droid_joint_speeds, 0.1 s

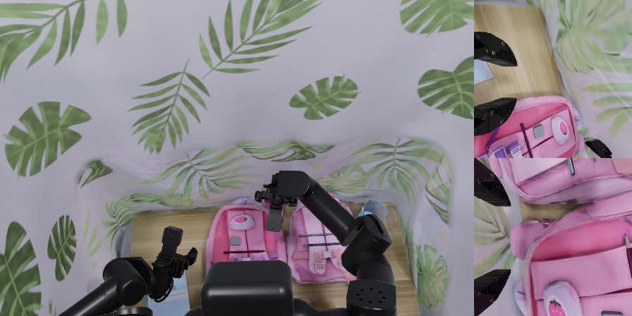R joints -44 -23 55 -63 73 -39 62, 503 -154 81, 22 -5 -97, 24 97 0, 97. L joints 1 62 -37 -132 75 36 44, 328 177 167, 54 -19 -82, -33 -94 0, 52. Camera -46 22 1474, 47 -3 -88, -8 -100 -1

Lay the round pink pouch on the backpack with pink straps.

[-0.23, 0.29, 0.17, 0.74, 0.25, -0.02, -0.50, 0.08, 0.00, 0.00, 0.00, 0.00, 0.00, 0.00, 0.00, 0.50]
